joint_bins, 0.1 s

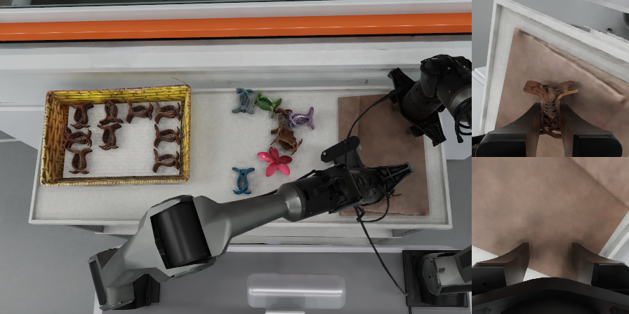R joints 5 103 -57 2 48 67, 311 -270 -60, 4 2 -100, 90 44 5, 51. L joints -71 122 -88 -2 29 -90, 167 -204 -41, 17 -49 -85, -29 80 -52, 19. Camera 3 0 846, 25 8 -96, -2 -100 -9

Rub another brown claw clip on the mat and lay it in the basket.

128 128 128 128 128 128 148 133 128 128 128 128 128 0
